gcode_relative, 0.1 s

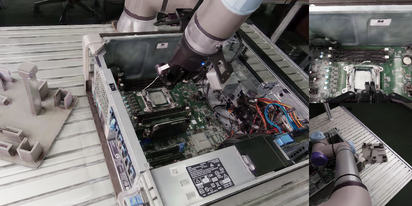R 347 -42 94, -26 0 -97, -1 100 0, 0. Camera 696 -316 491, -55 39 -74, 36 91 21

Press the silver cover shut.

G91 G1 X-0.6 Y-0.5 Z-0.6 A0.0 B0.0 C0.0 S0.0
